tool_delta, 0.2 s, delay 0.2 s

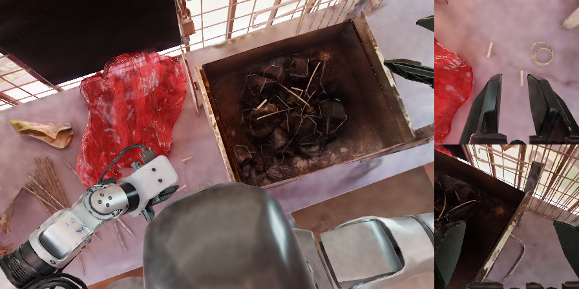R 283 452 236, -61 60 51, 66 4 75, 82. L -88 627 44, 53 80 29, 51 -3 -86, 23. Camera 691, 0 98 18, 100 0 0

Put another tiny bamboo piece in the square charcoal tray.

R500500500 L483506503505498499501
